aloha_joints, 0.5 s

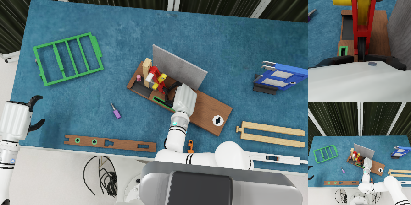R joints 81 -118 20 -75 7 87 -13, 470 -11 67, 30 66 -69, 92 -40 2, 17, tips -9 81 131, -8 123 137, -15 90 84, -33 89 79, -52 94 76. L joints -3 -67 -3 -88 92 86 3, 338 399 201, 52 -32 -79, 83 1 55, 71, tips -7 49 137, -7 137 145, 6 84 87, 23 85 82, 42 91 79. Camera 202 15 1118, 21 2 -98, 10 -99 0
[-0.059, -1.171, -0.058, -1.536, 1.609, 1.499, 0.047, 0.69, -0.007, 0.049, 0.137, -0.007, 0.137, 0.145, 0.006, 0.084, 0.087, 0.023, 0.085, 0.082, 0.042, 0.091, 0.079, 1.414, -2.058, 0.354, -1.303, 0.126, 1.513, -0.225, 0.17, -0.009, 0.081, 0.131, -0.008, 0.123, 0.137, -0.015, 0.090, 0.084, -0.033, 0.089, 0.079, -0.052, 0.094, 0.076]

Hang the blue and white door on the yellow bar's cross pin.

[-0.059, -1.171, -0.058, -1.536, 1.609, 1.499, 0.047, 0.75, -0.007, 0.049, 0.137, -0.007, 0.137, 0.145, 0.006, 0.084, 0.087, 0.023, 0.085, 0.082, 0.042, 0.091, 0.079, 1.403, -1.953, 0.312, -1.482, 0.157, 1.583, -0.183, 0.27, -0.009, 0.079, 0.132, -0.008, 0.124, 0.137, -0.015, 0.090, 0.084, -0.033, 0.089, 0.079, -0.052, 0.094, 0.076]
